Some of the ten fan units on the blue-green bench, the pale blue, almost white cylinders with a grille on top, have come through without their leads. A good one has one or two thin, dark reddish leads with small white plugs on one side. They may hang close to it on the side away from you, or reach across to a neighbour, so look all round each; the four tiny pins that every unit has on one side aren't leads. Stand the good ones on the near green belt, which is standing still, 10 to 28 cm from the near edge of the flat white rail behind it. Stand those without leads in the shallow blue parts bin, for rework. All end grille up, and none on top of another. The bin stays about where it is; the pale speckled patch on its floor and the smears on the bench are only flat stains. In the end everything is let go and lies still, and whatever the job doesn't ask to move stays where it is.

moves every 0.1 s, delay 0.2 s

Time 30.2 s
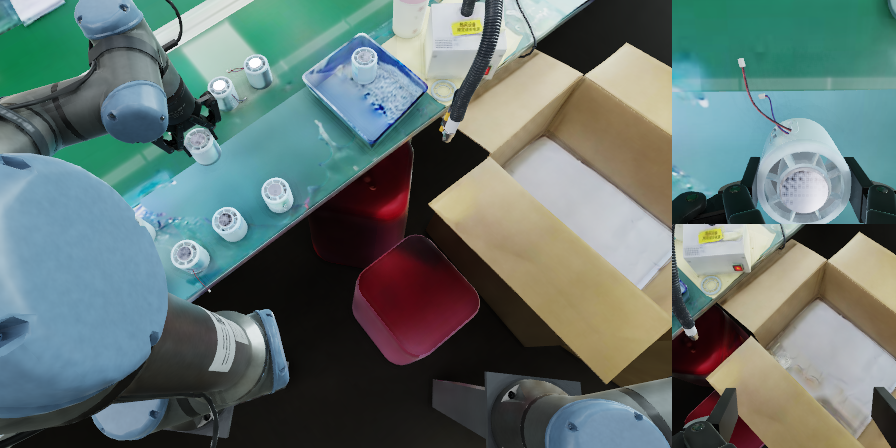C569 R600588320506588548599499489087 L419668358500600499578500562057

hold
L495503508
L481513528
L464528550
L453540562
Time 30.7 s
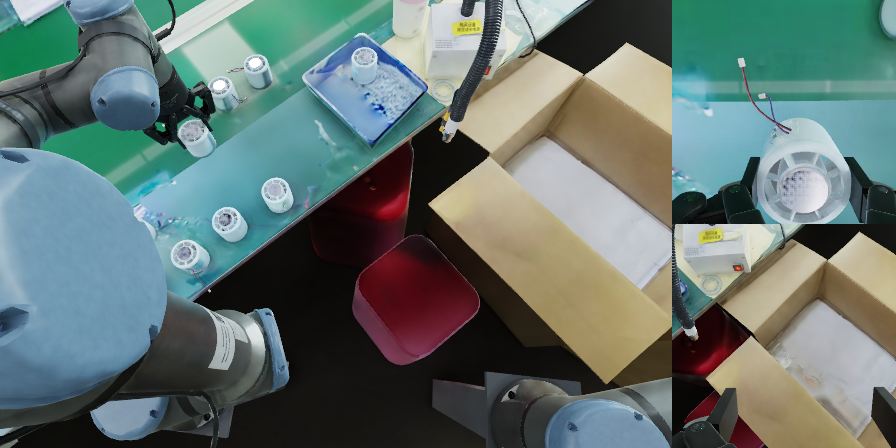C569 R600588320506588548599499489087 L417667360500600500578500562057

L453544557
L466535539
L483518518
L496504505
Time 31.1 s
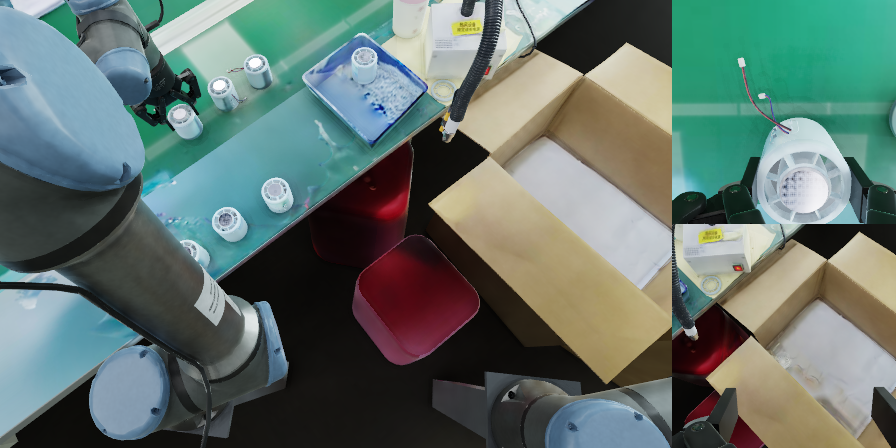C569 R600588320506588548599499489087 L402680380500600500578500562057

hold
hold
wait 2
L499499500500500500521
L499499500500500500521
